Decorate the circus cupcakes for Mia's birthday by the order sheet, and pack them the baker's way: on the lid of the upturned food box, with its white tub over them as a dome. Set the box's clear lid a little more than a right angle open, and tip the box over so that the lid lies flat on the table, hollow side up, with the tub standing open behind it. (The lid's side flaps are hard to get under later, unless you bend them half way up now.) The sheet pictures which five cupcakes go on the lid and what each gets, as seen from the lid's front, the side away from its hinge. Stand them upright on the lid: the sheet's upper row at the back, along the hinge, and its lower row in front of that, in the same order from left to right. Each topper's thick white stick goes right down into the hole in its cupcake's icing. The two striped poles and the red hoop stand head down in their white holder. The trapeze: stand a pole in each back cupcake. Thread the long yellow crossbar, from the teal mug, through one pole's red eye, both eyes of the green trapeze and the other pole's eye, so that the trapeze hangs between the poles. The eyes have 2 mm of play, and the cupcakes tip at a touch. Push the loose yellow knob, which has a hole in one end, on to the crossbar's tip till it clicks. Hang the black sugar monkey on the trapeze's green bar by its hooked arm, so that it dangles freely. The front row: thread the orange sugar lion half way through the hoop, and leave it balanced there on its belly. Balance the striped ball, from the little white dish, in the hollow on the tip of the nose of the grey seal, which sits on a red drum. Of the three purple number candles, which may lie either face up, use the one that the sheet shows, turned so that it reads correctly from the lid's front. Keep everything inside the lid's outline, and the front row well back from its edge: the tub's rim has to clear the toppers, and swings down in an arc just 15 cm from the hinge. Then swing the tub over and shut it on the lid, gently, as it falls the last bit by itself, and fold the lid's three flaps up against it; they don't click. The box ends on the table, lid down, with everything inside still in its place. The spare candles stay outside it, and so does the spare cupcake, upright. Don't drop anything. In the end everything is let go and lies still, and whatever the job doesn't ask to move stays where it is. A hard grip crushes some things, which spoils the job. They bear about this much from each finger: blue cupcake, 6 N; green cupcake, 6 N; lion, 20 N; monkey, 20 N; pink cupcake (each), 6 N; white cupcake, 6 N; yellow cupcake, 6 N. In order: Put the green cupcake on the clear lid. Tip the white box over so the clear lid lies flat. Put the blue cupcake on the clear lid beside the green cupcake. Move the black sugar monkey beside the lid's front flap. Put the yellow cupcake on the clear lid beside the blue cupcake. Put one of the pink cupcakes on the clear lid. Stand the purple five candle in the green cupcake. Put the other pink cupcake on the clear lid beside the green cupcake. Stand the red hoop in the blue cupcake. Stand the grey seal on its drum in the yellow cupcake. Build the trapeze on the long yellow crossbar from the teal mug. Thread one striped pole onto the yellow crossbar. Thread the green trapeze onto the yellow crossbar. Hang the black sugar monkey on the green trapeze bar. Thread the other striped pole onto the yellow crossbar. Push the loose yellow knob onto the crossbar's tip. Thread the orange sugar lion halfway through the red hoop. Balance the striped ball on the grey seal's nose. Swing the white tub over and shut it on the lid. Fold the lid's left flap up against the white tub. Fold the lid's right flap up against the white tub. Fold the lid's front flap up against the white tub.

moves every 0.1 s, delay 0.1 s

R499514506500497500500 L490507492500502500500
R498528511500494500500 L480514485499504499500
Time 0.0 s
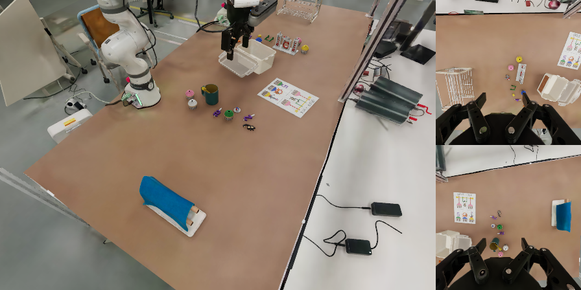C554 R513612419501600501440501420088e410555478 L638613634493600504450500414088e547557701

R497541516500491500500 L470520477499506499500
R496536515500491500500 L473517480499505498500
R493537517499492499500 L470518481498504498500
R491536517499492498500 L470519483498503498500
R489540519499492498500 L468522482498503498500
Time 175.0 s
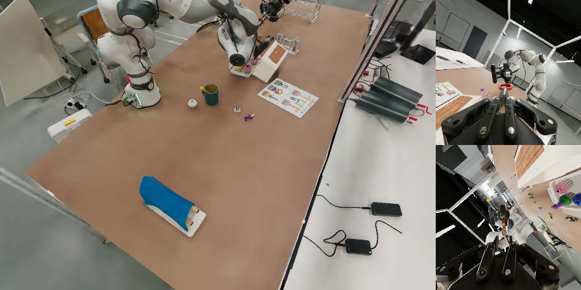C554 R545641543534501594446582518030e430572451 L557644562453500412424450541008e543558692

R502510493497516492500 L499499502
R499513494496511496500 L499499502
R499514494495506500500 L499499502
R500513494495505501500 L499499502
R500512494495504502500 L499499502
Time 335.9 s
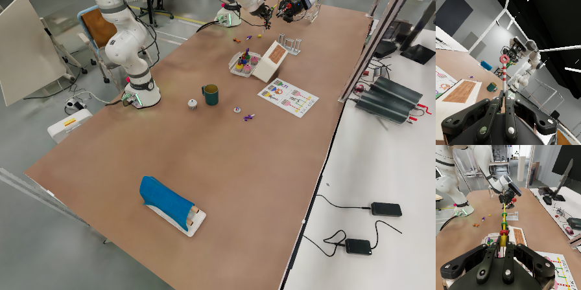C554 R553629531544563564582500443017e410554492 L580648578429494430449435557007e567570690

L496502478477502486493
L496502478477502486493
L497503479477502487493
L499503484483501491493
L499503486485501492493
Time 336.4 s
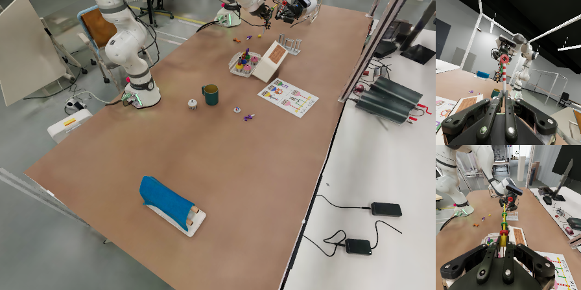C554 R553629531544563564582500443017e410554492 L577648572425490435441465573007e570575686

L499503488486501493493
L498502488485501492493
L499502491489501495493
L499503491489501495493
L499503491489502494493
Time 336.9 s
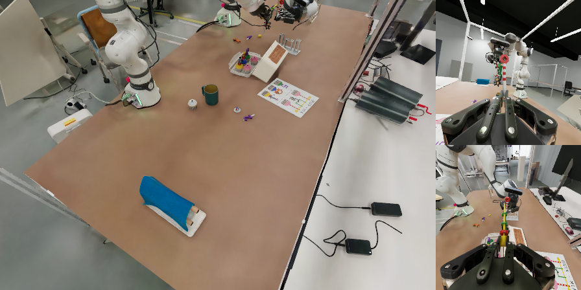C554 R553629531544563564582500443017e410554492 L576648568423487437439484578007e573578683

L498503490487502493493
L498503491489502495493
L499503493493501497493
L501504496497501499493
L502503498
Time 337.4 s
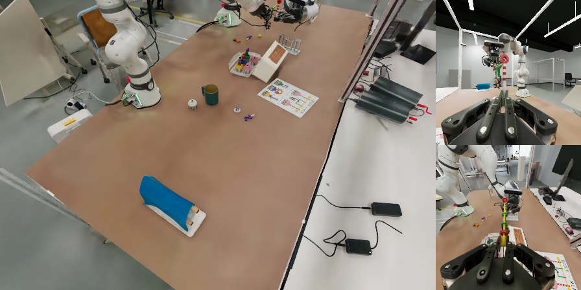C554 R553629531544563564582500443017e410554492 L574648566422485440439499579007e574581681

L502503498
L501503499
L501503499
L501502499
hold
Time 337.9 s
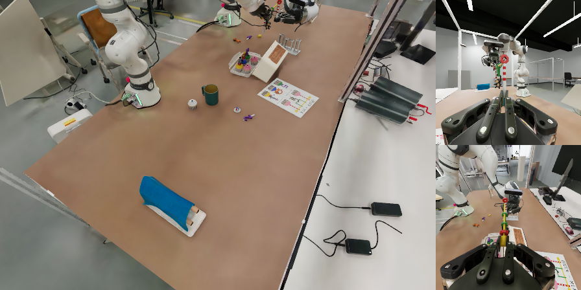C554 R553629531544563564582500443017e410554492 L575648566421485440440499580007e575581681

hold
hold
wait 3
L497501499
L496502497
L494504496499500500493
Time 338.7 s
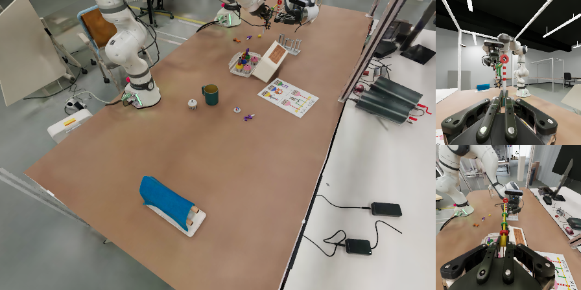C554 R553629531544563564582500443017e410554492 L575648565421484441440500580007e575582681

L493505495
L495505495
L498503496
L500502497
L502501497
